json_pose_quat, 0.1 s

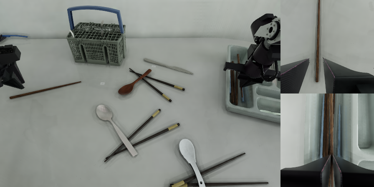R 480 -354 45, 26 -7 -96, -30 -95 -1, 5. L 480 415 54, 10 -24 -97, -94 -35 -1, 24. Camera 28 -1 467, 70 0 -72, 0 -100 0
{"right": {"position": [0.480, -0.354, 0.045], "rotation": [0.017, 0.979, -0.153, 0.137], "gripper": 0.005}, "left": {"position": [0.480, 0.415, 0.054], "rotation": [0.070, 0.814, -0.565, 0.110], "gripper": 0.024}}

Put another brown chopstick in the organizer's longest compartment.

{"right": {"position": [0.478, -0.354, 0.035], "rotation": [0.020, 0.979, -0.156, 0.132], "gripper": 0.000}, "left": {"position": [0.479, 0.414, 0.053], "rotation": [0.073, 0.814, -0.567, 0.109], "gripper": 0.026}}
